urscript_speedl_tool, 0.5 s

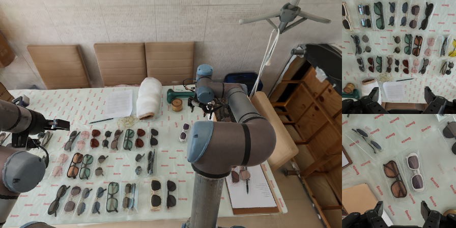R 159 824 739, 0 100 0, -87 0 49, 74. L -439 549 419, 0 87 49, -100 3 -4, 88. Camera 989, -1 75 67, 100 1 0

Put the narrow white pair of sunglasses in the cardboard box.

speedl(in_tool([0.019, 0.043, 0.079, 0.00, 0.00, -0.13]), a=5) # right
rq_move(40) # right
speedl(in_tool([0.000, 0.000, 0.000, 0.00, 0.00, 0.00]), a=5) # left
rq_move(0) # left
